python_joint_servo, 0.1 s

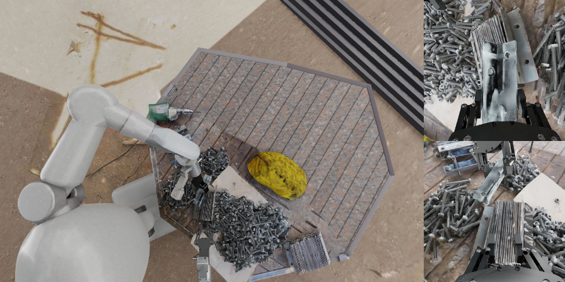R joints 20 82 -58 -118 49 -3 25, 319 -131 156, 31 82 -47, 94 -35 0, 24. L joints -95 41 128 -95 -19 -26 -27, 373 35 130, -7 -71 -70, -60 59 -54, 44. Camera 474 155 970, 4 11 -99, 93 -38 0
right.servo_j([0.347, 1.436, -1.012, -2.062, 0.863, -0.052, 0.436])
right.gripper.move(0.024)
left.servo_j([-1.660, 0.712, 2.228, -1.650, -0.336, -0.458, -0.470])
left.gripper.move(0.044)

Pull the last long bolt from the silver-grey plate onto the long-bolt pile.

right.servo_j([0.346, 1.496, -1.003, -2.024, 0.914, -0.098, 0.462])
left.servo_j([-1.651, 0.655, 2.191, -1.663, -0.447, -0.337, -0.539])
left.gripper.move(0.000)
